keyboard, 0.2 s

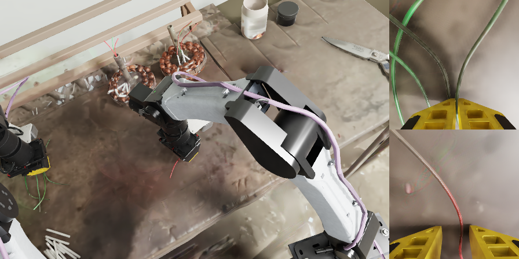R -103 706 313, 0 100 -1, 75 -1 -66, 24. L -478 703 279, 1 100 -1, 91 0 41, 1. Camera 714, -9 88 47, 99 10 0

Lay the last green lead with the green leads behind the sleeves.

R> f2 x7 L> a1 r4 z13
